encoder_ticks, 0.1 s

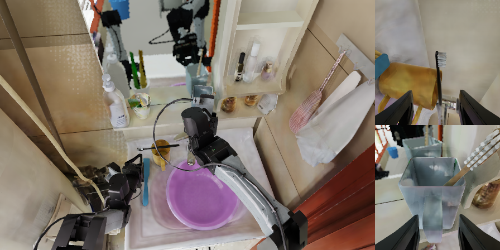R joints 27 98 98 -24 39 16, 483 -119 366, 92 -23 -30, -24 -97 -1, 43. L joints -13 103 37 55 7 -89, 454 128 130, 92 -33 -20, 19 -5 98, 50. Camera -26 2 958, 61 -8 -79, -13 -99 0
2358,3160,3167,1779,2490,2227,43,1902,3223,2465,2675,2127,1032,50

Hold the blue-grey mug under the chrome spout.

2352,3184,3192,1786,2481,2215,43,1926,3000,2409,2468,2164,1053,51
